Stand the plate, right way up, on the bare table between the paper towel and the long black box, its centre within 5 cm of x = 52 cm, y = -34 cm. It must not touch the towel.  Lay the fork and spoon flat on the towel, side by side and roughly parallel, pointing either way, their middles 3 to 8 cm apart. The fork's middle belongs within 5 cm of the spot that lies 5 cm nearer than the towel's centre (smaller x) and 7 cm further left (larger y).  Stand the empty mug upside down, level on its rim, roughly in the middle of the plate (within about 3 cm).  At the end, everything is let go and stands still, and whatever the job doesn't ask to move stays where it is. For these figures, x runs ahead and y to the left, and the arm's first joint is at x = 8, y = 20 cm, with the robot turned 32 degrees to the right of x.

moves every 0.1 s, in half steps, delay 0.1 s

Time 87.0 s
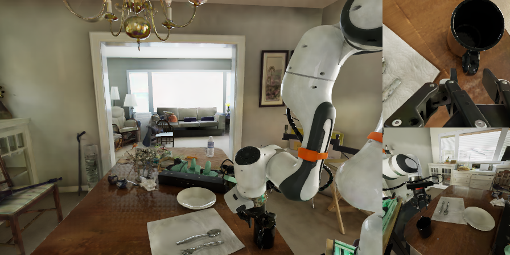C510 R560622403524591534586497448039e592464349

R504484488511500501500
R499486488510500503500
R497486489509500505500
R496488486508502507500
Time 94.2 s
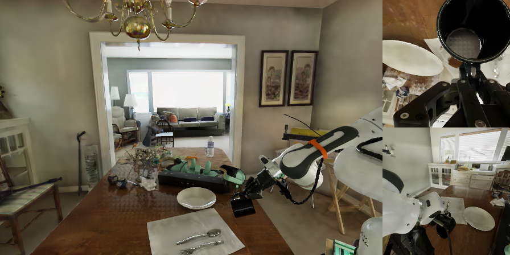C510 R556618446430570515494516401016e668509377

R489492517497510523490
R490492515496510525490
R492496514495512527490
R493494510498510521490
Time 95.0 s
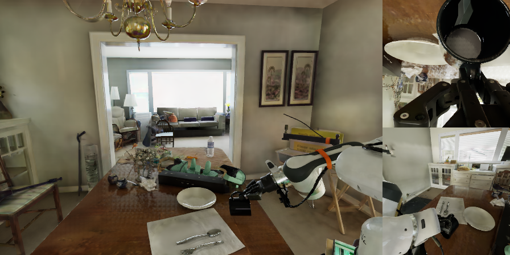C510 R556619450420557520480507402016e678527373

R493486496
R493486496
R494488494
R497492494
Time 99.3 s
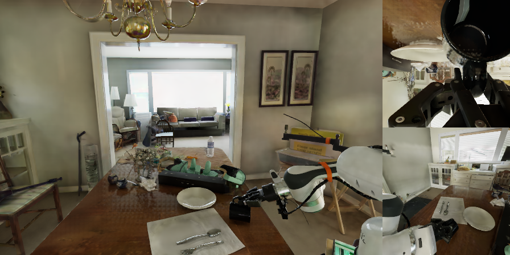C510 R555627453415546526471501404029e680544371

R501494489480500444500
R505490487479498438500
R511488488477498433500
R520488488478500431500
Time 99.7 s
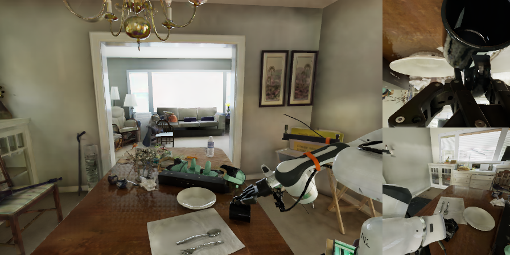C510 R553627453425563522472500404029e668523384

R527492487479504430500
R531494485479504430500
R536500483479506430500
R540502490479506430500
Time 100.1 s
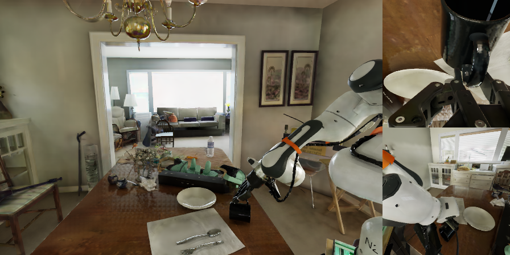C510 R551626452446583514475500403029e643496391

R540498497480508432500
R536494501481510435500
R530490503482510436500
R528490499481510438500
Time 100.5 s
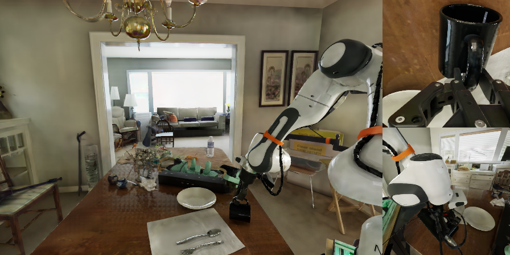C510 R552627452474596507476501403029e617482388

R526494498480510439500
R529498497480510439500
R530502498482510440500
R529506497481510442500
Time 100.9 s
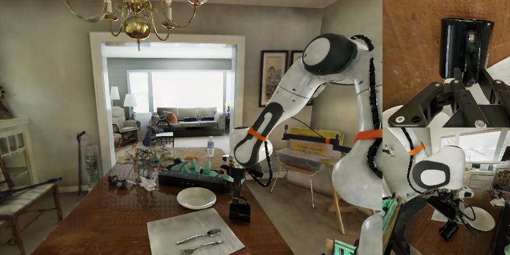C510 R552625452506600500476502403029e600479385

R525510495480510441500
R522516496480510441500
R519522499480512441500e428566557
R516524500479512443500e424578561
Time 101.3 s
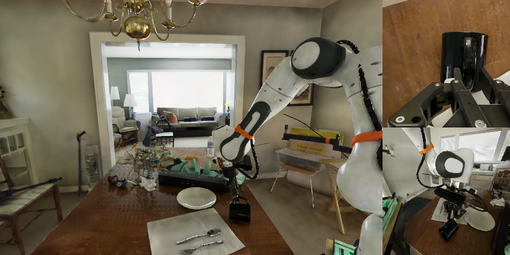C510 R554623452530595495476502403029e593481387

R516526500478510440500
R514524499478510440500
R514524499479510438500
R513526500480510439500
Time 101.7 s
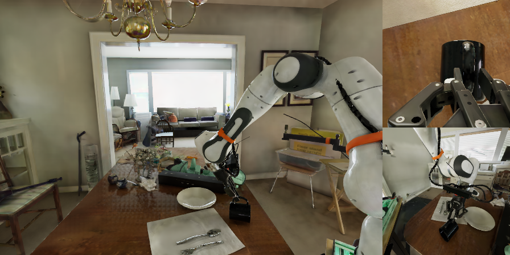C510 R554623452554583488476501403029e582490393

R513528500480510439500
R513528500480510439500
R513528498480512439500
R510528499480512439500
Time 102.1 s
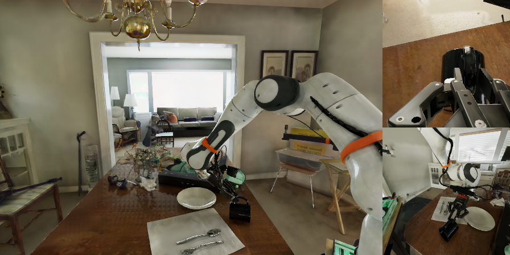C510 R554624452574564483476501403029e570505398

R508526498481510442500
R508526498481510447500
R509524496484510462500
R509520496488510475500
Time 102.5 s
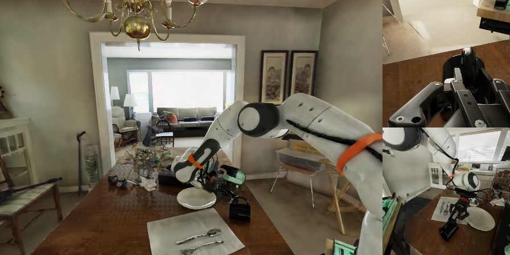C510 R554625452588542479476502403029e559523400

R512512495490510485500
R516504495491510491500
R518500492490508493500
R517500489490508493500
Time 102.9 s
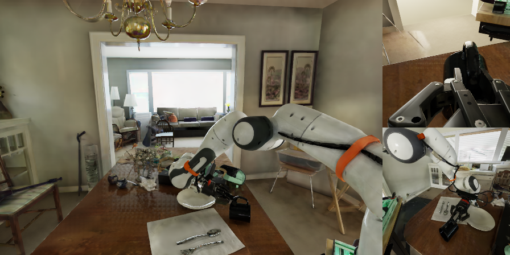C510 R553627453590537478475503403029e556533399

R517506486491506495500
R511508488495506497500
R507508490496504500500
R504502493
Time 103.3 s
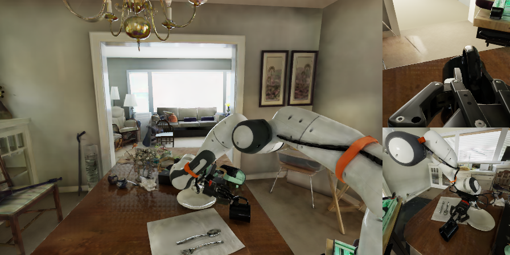C510 R555627452591533475473501404029e556535400

R500500496
R497500496
R497500496
R497500496
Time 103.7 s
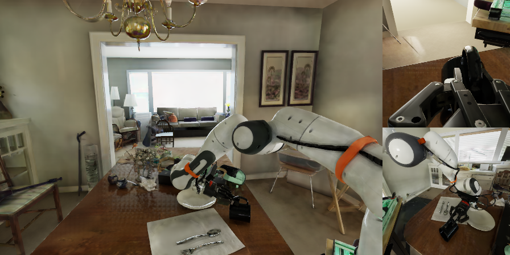C510 R556628452590533474472500404029e556536400

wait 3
R505498498
R514496496
R514496496
R514496496
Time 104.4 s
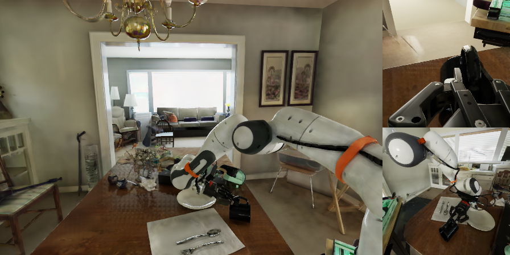C510 R556628452590533473472499404029e556536400

R509498496
R506498497
R505498496502498501471
R504498497502498501471
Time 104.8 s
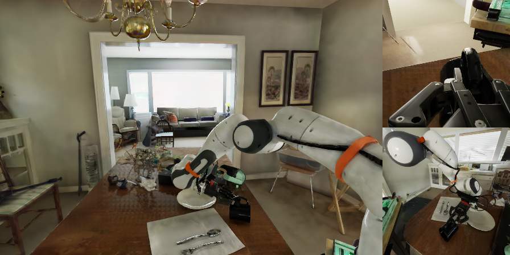C510 R556627451590533472471499404027e557535401

R504498497502498501474
R504500500504500502484
R504500500503500499484
R503500499503500499484
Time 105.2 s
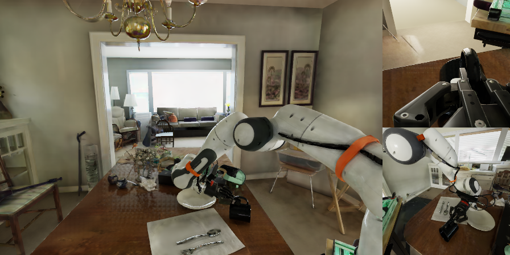C510 R557627451590534473472499404016e557533400

hold
hold
hold
hold
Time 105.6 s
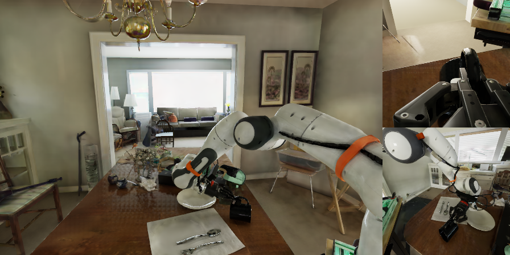C510 R557627451590534473472500404016e558532401

R497480505
R494462506
R493434508509504514490
R494408506516510525490
R490398506524514536490
R490394506527518542490
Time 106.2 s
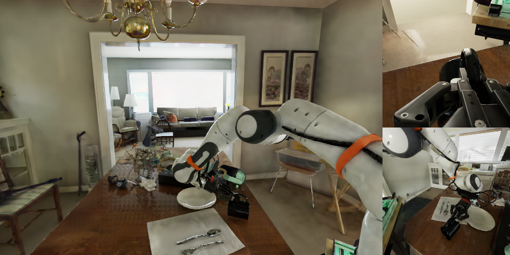C510 R555623453587542474470503405016e560525400

R482416508529518543490
R474442511529516543490
R466470513527516542490
R459490517527516542490
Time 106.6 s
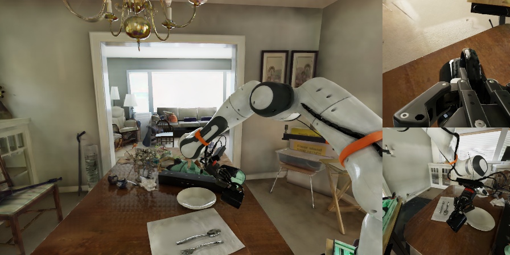C510 R550611457570567475459510409016e570505398

R455500521527516542490
R453502524529516543490
R451502528529516543490
R448500529529516543490
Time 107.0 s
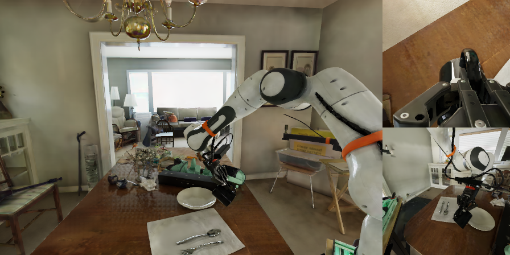C510 R543614461553583481450512414016e576497396

R447498531529516543490
R444498531531514544490
R443500533530514546490
R441500534530514546490
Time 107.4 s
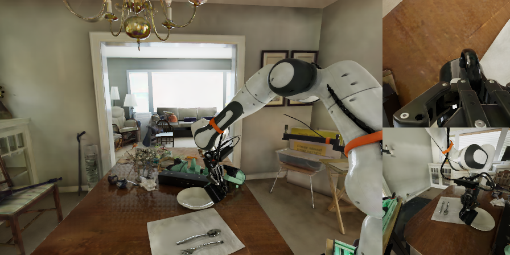C510 R535616466531595491440513421016e581491394

R440502536528516545490e515472481
R439502537529516543490e509480484
R440502540530514541490
R445502539528512536490
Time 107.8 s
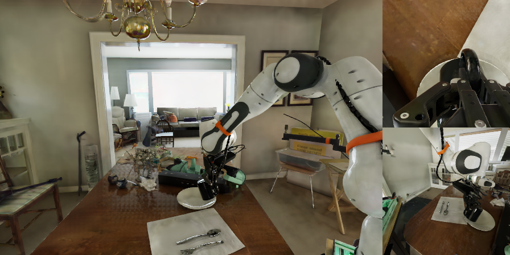C510 R526619471508600504430508429016e584488392

R454500534522510530490
R465502531519508524490
R472502530515504519490
R475504530512502516490
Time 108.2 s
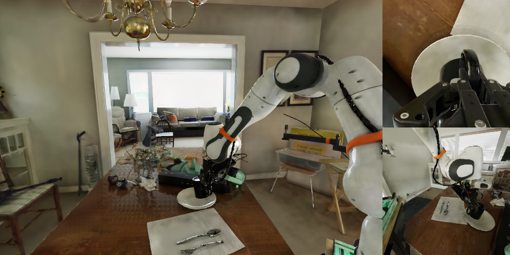C510 R519621474493599515425504434016e585488392

R478506529511502513490
R477510531510502510490
R477512531510502510490
R475514530510500510490
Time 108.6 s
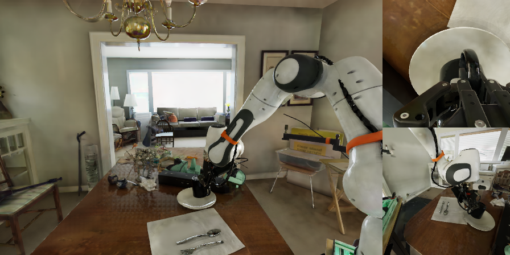C510 R517622475486597519423502436016e585489393

R475512530510498507490
R479508527509498505490
R482502524508496502490
R485498524507496499490
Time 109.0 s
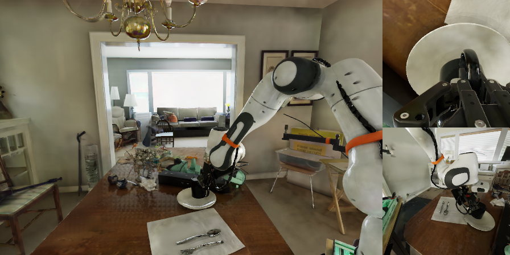C510 R516624476482596521422499438016e585490394

R485498524505496498490
R485498524505496498490
R486496522505496498490
R489498521505496498490
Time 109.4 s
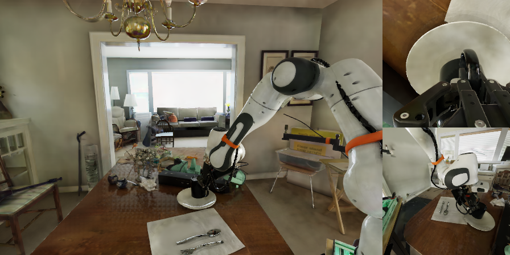C510 R515624476482596522422500438016e584490394

R491502516
R496504512
R500506504
R502504501
